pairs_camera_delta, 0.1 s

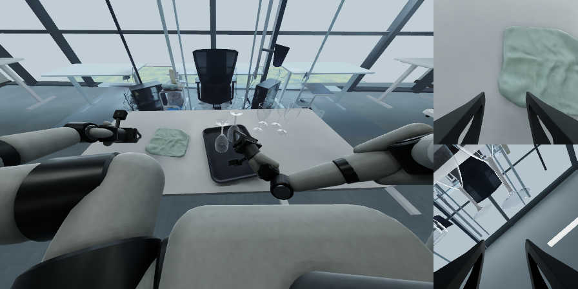R 96 -46 522, -32 -70 64, -78 -19 -60, 48. L -415 -42 614, 0 -2 100, 100 0 0, 49. Base. Camera 547, 0 -69 -72

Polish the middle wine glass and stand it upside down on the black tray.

done
